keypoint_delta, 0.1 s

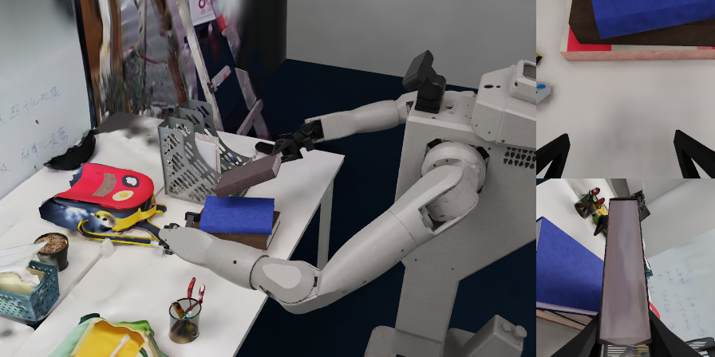R 27 1133 1779, -62 9 -78, -41 -88 23, 35. L -235 1266 1448, 18 77 62, 96 0 -28, 89. Base. Camera 1360, 0 56 83, 100 0 0

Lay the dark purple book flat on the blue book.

R483515499501469497533529477 L500500500504500498496500501
